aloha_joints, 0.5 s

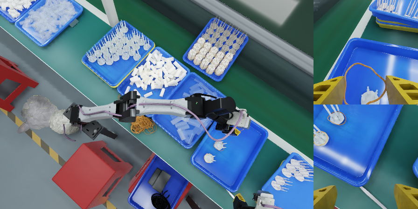R joints -8 39 39 -57 -23 -31, 189 -362 160, 55 32 -77, 50 -87 0, 62. L joints -52 154 146 -22 17 10, 402 -187 156, 29 -84 -46, -95 -32 -1, 44. Camera 92 3 947, 21 16 -96, 62 -78 0
[-0.907, 2.684, 2.556, -0.377, 0.295, 0.172, 0.47, -0.144, 0.675, 0.679, -0.998, -0.406, -0.542, 0.66]

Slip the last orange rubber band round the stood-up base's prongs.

[-0.915, 2.714, 2.536, -0.378, 0.286, 0.166, 0.43, -0.144, 0.675, 0.679, -0.998, -0.406, -0.542, 0.66]
